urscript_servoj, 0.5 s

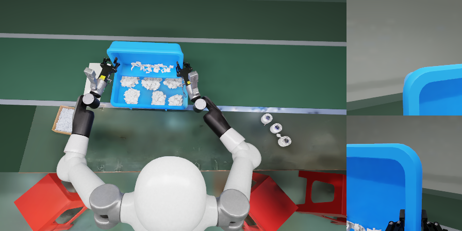R joints 60 24 -69 -66 57 -13 -18, 708 -28 287, 91 40 14, 40 -92 2, 25. L joints -52 47 49 -60 -63 -9 -16, 713 336 300, 94 -33 9, -33 -94 -1, 24. Camera 75 -13 1246, 33 1 -94, 4 -100 0
servoj([1.0388, 0.4189, -1.1982, -1.1600, 0.9950, -0.2183, -0.3101]) # right
rq_move(164) # right
servoj([-0.9145, 0.8130, 0.8474, -1.0425, -1.1043, -0.1546, -0.2795]) # left
rq_move(165) # left

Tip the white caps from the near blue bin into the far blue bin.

servoj([0.8958, 0.3380, -1.2355, -0.9778, 0.6096, -0.7090, -0.4273]) # right
rq_move(255) # right
servoj([-0.7123, 0.6971, 0.7486, -0.8831, -0.9992, -0.7449, -0.3774]) # left
rq_move(255) # left
